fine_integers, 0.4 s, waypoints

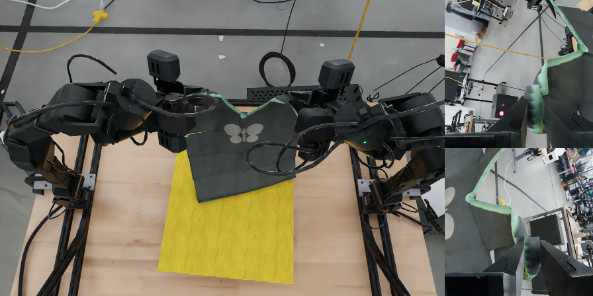R 74 -127 500, 69 61 -39, 55 -10 83, 11. L 86 63 495, 62 -69 -37, -54 -3 -84, 11. Camera -286 8 1040, 42 1 -91, 2 -100 0
7411,-12739,50040,14834,19515,15940,1139,8559,6276,49543,-13629,20705,-16538,1136

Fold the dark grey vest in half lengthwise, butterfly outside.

15286,-13501,55288,11265,16951,15139,0,16516,5498,54773,-9877,17812,-16246,0
